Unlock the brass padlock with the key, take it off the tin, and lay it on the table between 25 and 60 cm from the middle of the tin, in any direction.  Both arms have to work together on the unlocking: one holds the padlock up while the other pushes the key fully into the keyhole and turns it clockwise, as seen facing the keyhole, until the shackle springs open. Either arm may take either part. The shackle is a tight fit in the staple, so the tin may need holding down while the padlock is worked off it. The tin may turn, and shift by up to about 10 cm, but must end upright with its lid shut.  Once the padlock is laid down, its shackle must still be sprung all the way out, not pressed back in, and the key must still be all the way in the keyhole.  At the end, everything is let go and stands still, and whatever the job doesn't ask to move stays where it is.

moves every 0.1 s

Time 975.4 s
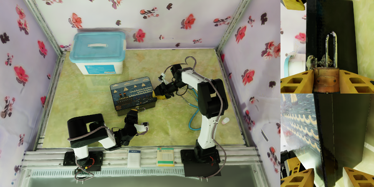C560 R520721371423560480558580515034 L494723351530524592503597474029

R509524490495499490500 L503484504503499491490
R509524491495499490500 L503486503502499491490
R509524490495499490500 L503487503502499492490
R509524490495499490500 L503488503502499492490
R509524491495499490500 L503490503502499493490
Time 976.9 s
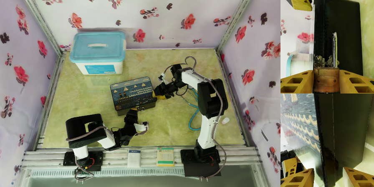C560 R520721371423560480558580514034 L494721351531522593506597475029

R509524490495499490500 L503494503501499495490
R509524491495499490500 L503494503501499495490
R509524490495499490500 L503494503501499495490
R509524491495499490500 L503494503501499495490
R509524491495499490500 L503495503501499495490
R509524490495499490500 L503495502501499496490
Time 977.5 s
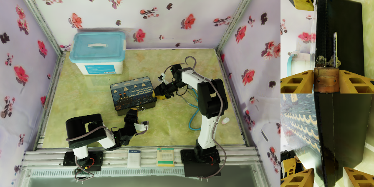C560 R520721371423560480558580514034 L494720351531521593508597476029

R509524490495499490500 L503496502500499496490
R509524491495499490500 L503497502500499496490
R509524491495499490500 L503498502500500497490
R509524491495499490500 L503499502
R509524491495499490500 L503499501
R509524491495499490500 L503499501
R509524491495499490500 L503499501
R509524491495499490500 L503499501
R509524491495499490500 L503500501
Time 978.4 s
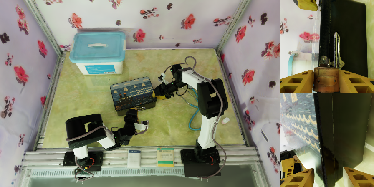C560 R520721371423560480558580515034 L494720351531519593510597477029

R509524491495499490500 L503500501
R509524491495499490500 L503500501
R509524491495499490500 L503500501
R509524491495499490500 L503500500
R509524491495499490500 L503500500
R509524491495499490500 L503500500
R506523487494498491500 L510497499499503497490
R503521483493497492500 L517493497499507496490
R500520480492496493500 L528487494499512493490
R497519477491495494500 L538481491499516490490
R497519477491495494500 L539480490499517490490
R495518474490495495500 L545477487499520488490
R492517471489494496500 L551474485499523487490
R491517470488494496500 L553473484499523486490
R492517470488494496500 L554475482499524487490
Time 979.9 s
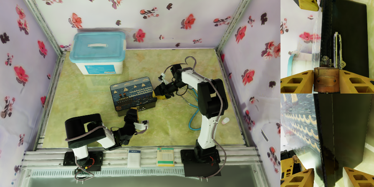C560 R520721371423560480558580515034 L494719351531519593511597476029

R492517471488494496500 L556477481499525487490
R492517471488494496500 L557480480499525488490
R491517470488494496500 L557482480499525488490
R491517470488494496500 L557485480498525489490
R491517471488494496500 L557488479498525489490
R491517471488494496500 L558490479498525490490
R491517470488494496500 L558492479498525490490
R491517470488494496500 L557493480498525491490
R491517469487494497500 L556494480498525491490
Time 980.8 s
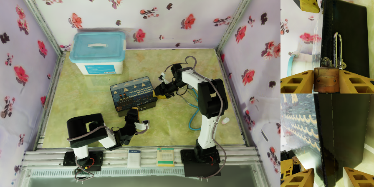C560 R520721371423561481559579516034 L495719352532518593512596477029

R490517469487494497500 L556494480498525492490
R490517468487494497500 L555494480498525492490
R490517468487494497500 L554493480498525493490
R489517467486494497500 L554493479498525493490
R489517467486494497500 L554493479498525493490
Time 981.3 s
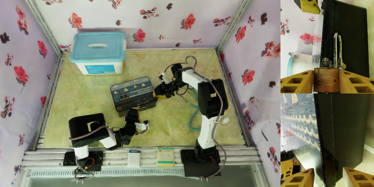C560 R520721371423561481559579517034 L496719352532518593513596477029

R489517467486494497500 L553493479498525493490
R489517467486494497500 L553493479498525493490
R489517467486494497500 L553493479498525493490
R489517467486494497500 L553493480498525493490
R489517467486494497500 L553493480498525493490
R489517468486494497500 L553495480497525495490
R489517467486494497500 L554497480497525496490
R489517467486494497500 L554499480496524497490
R489517467486494497500 L554500480496524498490
R489517467486494497500 L555502480496524499490
R489517467486494497500 L554504480495524500490
R489517466486494497500 L552505480495524500490
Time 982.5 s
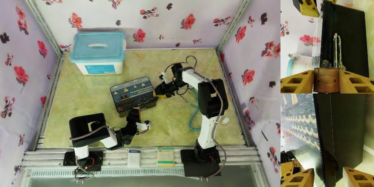C560 R521721372424562482559579517034 L497719352533518593513596477029

R488517465485494497500 L552506480495524501490
R488517465485494497500 L552507479495524501490
R488517465485494497500 L552507479495524501490
R487517464485494498500 L551508479495523501490
R487517464484494498500 L551508479495523501490
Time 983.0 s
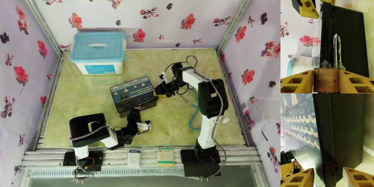C560 R521721373424562482560578518034 L498719352533518593512596477029

R487517463484494498500 L551508479495523500490
R486517463484494498500 L550508479495524500490
R486517463484494498500 L549508479495524500490
R486517462484494498500 L549508479495524500490
R486517462484494498500 L549508479495524500490
R486517462484494498500 L549508479495524500490
R486517462484494498500 L549508479495524500490
R486517462484494498500 L549508479495524500490
R486517462484494498500 L547510481494522502490
R486517462484494498500 L545512482494520503490
R486517462484494498500 L545514483493519504490
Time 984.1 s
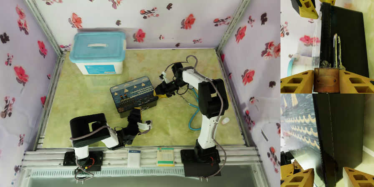C560 R521721373424562482560578518034 L499719352532518593511597477029

R486517462484494498500 L545515483493518505490
R486517462484494498500 L545516483492518505490
R486517462484494498500 L545517483492518505490
R486517461483494498500 L546518483491519504490
R486517460483494498500 L546518482491520503490
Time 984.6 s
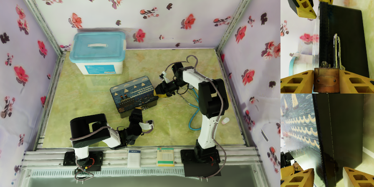C560 R522721373424562483560578519034 L500719352528519594508597477029

R485517460483494498500 L546518482491521503490
R485517459483494498500 L546518482491521502490
R485517459483494498500 L546518482491522502490
R485517459483494498500 L546518482491522502490
R485516460483493498500 L545518482491522501490
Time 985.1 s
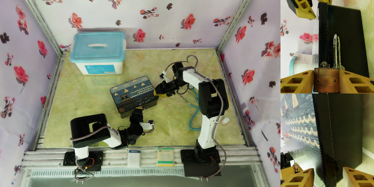C560 R522721374424563484560578519034 L500720352527520594507597477029

R485516460483493498500 L545518481491522501490
R485516459482493498500 L545518481491522501490
R485517458482494498500 L545518482491522501490
R485517458482494498500 L545518481491522501490
R485517458482494498500 L545518481491522501490
R485517458482493498500 L545518481491522501490
R485517458482493498500 L545518481491522501490
R485517458482494498500 L545518481491522501490
R485517457482494498500 L547512482492522498490
R485517458482494498500 L549506483493522496490
R485516459482493498500 L551499484494523493490
R485516459482493498500 L553493484495523490490
R485517457482494498500 L555488484496523488490
R485517457482494498500 L556482485497523486490
R485517458482493498500 L557481486497523485490
R485516459482493498500 L557479486498523484490
R485516458482493498500 L558479486498523484490
R485517457482494498500 L558479486498523485490
R485517457482494498500 L558479486498523485490
R485517458482494498500 L559479486498523484490
R485516459482493498500 L558479486498523485490
R485516458482493498500 L558480486498523485490
R485517456481493498500 L557480486498523485490
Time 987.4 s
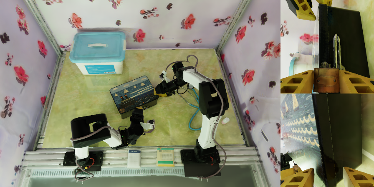C560 R522721375424563485560577521035 L501719352527520594508597477029

R485517455480494498500 L557480486498523485490
R485518455480494498500 L556480486498523485490
R485517455480494498500 L556480486498522485490
R485517456480493498500 L556480486498522485490
R485516456480493498500 L556480486498522485490
R485517455480494498500 L556480486498522485490
R485517454479494498500 L555480486498522485490
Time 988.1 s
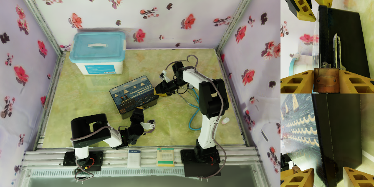C560 R522721375424563485560577521035 L501719352528520594508597477029

R485518454479494498500 L555481486498522485490
R484517454480493498500 L555481486498522485490
R485517454479493498500 L554481486498522485490
R487517459482495498500 L548483488498519487490
R490517464483496497500 L541485491498517489490
R493517470486497496500 L536486492499516490490
R495516476488497496500 L531487493499516491490
R497517478489498496500 L528486493500518491490
R499516481490499495500 L525485493501520491490
R498516480490499495500 L522486493501522493490
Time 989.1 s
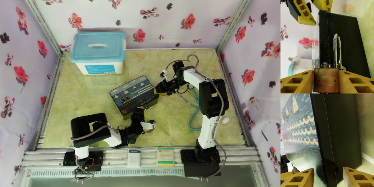C560 R522721377424563487560577523035 L503719352532520593509597476029

R497516478489498495500 L517488493502523495490
R497517476488498495500 L513488494502522496490
R497517475487498495500 L510489494503521498490
R497516475487498495500 L508490494503519499490
R497517475487498495500 L506491495503517499490
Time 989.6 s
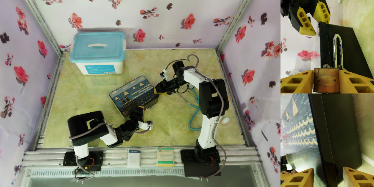C560 R522721377424564488560576523035 L504719353550520585506596474029

R497517475487498495500 L505491495503514499490
R497516475488498496500 L504491496503512499490
R497516475488498496500 L504491496503509498490
R500517477488498495500 L499497497502505502490
R506516485490500494500 L490515501499499509490
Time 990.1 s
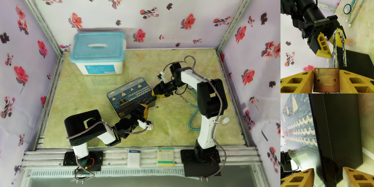C560 R519721373423561482557579521034 L510710351565507576516596477029

R509515490493501494500 L485526504498496513490
R510515492495501493500 L483528505497494514490
R510515492495501493500 L482529506497493515490
R510515492495501493500 L483530505497493515490
R510515492495501493500 L485530503496494514490
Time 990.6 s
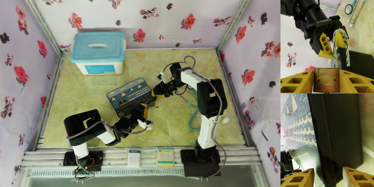C560 R518721373422560482557580520034 L509709351565507576515597479029

R510515492495501493500 L487528501496496513490
R510515492495501493500 L490525500496497511490
R510515492495501493500 L494518500496498508490
R510515492495501493500 L497511500497499504490
R510515492495501493500 L499506499
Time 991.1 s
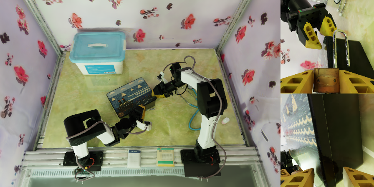C560 R518721373422560482557580520034 L506716352560516578505597476029

R510515492495501493500
R510515493495501493500
R510515492495501493500
R510515492495501493500
R510515492495501493500
R510515493495501493500 L501498499
R510515493495501493500
